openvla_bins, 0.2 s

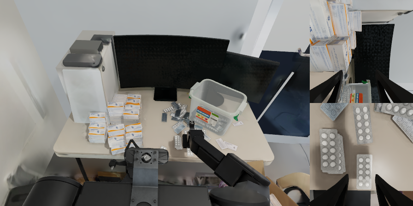R 194 234 1064, 0 46 89, 100 3 -2, 45. L -111 205 924, -15 -65 74, 3 -76 -65, 56. Camera 945, 1 -73 -69

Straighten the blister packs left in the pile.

129 128 128 129 128 128 116 128 128 128 128 128 128 144
